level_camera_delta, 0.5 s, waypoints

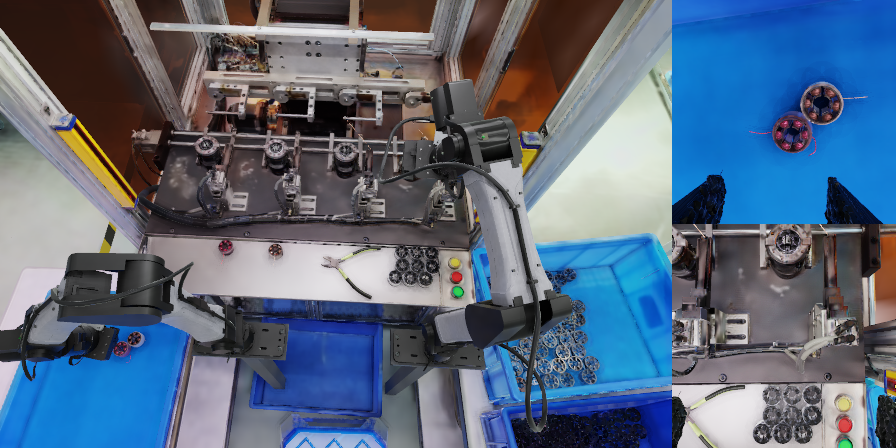R 196 648 469, 2 88 47, 100 1 -7, 94. L -519 948 204, -11 97 23, 97 15 -18, 51. Camera 1076, 1 88 47, 100 -1 0

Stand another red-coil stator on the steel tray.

R500500500 L487538483492509498499
